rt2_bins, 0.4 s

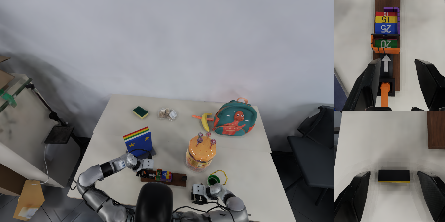R 179 -189 15, -1 64 -77, 100 0 -2, 56. L 245 56 122, -2 -60 -80, -100 2 1, 40. Camera -78 -38 1030, 64 3 -77, 8 -100 3

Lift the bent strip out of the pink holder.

0 128 123 136 126 128 128 75 128 127 129 133 124 118 129
